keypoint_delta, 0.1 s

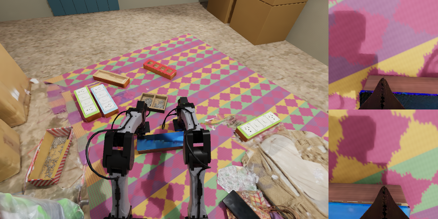R 104 833 547, -3 99 16, 99 0 16, 0. L -131 828 516, -3 98 18, 99 0 15, 0. Camera 881, 0 76 65, 100 0 0

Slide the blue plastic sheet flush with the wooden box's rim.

R499494507500500499500500499 L499500508500500494500500495
